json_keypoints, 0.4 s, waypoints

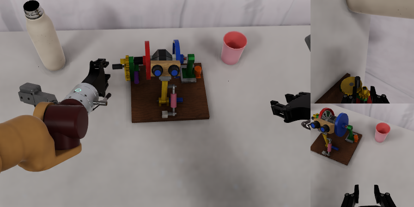R 500 -234 200, 62 26 -74, 39 -92 0, 29. L 674 135 103, 83 -22 -51, 53 0 85, 26. Camera 172 42 774, 51 -3 -86, -6 -100 0
{"right": {"points": [425.4, -265.8, 288.9, 490.0, -212.0, 199.9, 509.0, -257.0, 199.9]}, "left": {"points": [574.2, 161.9, 164.3, 685.8, 135.2, 122.2, 661.5, 135.1, 83.1]}}

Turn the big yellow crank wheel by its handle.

{"right": {"points": [425.3, -265.7, 288.7, 489.9, -211.7, 199.7, 509.1, -257.1, 199.7]}, "left": {"points": [589.1, 151.9, 138.9, 700.3, 120.2, 99.6, 677.0, 119.9, 60.4]}}
